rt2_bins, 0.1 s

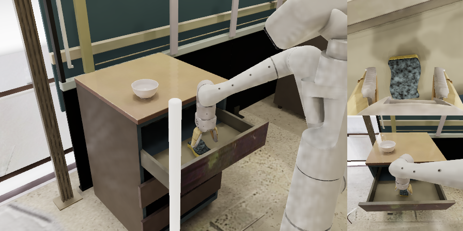R 513 -18 -166, 0 0 -100, 30 96 0, 101. Camera -280 867 685, 65 -57 -51, -66 -75 0

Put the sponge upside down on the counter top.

0 128 128 127 128 128 127 99
